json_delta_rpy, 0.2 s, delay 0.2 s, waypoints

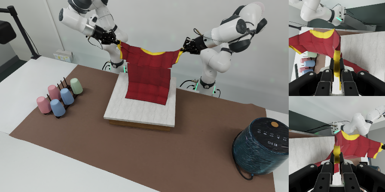R 312 -213 435, -44 68 -59, 6 67 74, 12. L 273 195 440, -24 -72 -65, -22 69 -69, 12. Camera 1245 288 1047, -65 -22 -73, -33 95 0

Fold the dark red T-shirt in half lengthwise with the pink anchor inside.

{"right": {"position": {"x": 55.3, "y": -2.5, "z": 84.6}, "rotation": {"roll": 2.5, "pitch": 30.1, "yaw": -8.6}, "grip": 0.00}, "left": {"position": {"x": 27.2, "y": -3.5, "z": 79.9}, "rotation": {"roll": -16.2, "pitch": 29.0, "yaw": 10.4}, "grip": 0.00}}
